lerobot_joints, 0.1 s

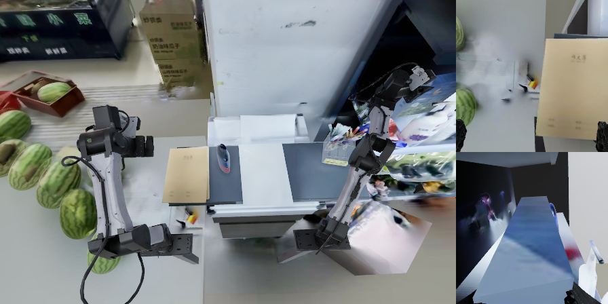R joints -29 149 140 16 53 1, 519 -757 259, 13 -99 8, -98 -14 -13, 34. L joints 12 76 98 -84 5 10, 271 356 261, 46 1 -89, 2 -100 -1, 94. Camera -136 43 920, 50 1 -87, -3 -100 -2
{"right_j1.pos": -29.3, "right_j2.pos": 148.6, "right_j3.pos": 140.1, "right_j4.pos": 16.5, "right_j5.pos": 52.8, "right_j6.pos": 1.2, "right_grip.pos": 36, "left_j1.pos": 12.3, "left_j2.pos": 76.4, "left_j3.pos": 98.1, "left_j4.pos": -84.3, "left_j5.pos": 5.1, "left_j6.pos": 9.9, "left_grip.pos": 100}

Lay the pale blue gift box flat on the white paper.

{"right_j1.pos": -26.0, "right_j2.pos": 146.5, "right_j3.pos": 140.2, "right_j4.pos": 23.3, "right_j5.pos": 52.5, "right_j6.pos": 1.3, "right_grip.pos": 0, "left_j1.pos": 12.3, "left_j2.pos": 76.4, "left_j3.pos": 98.1, "left_j4.pos": -84.3, "left_j5.pos": 5.1, "left_j6.pos": 9.9, "left_grip.pos": 100}
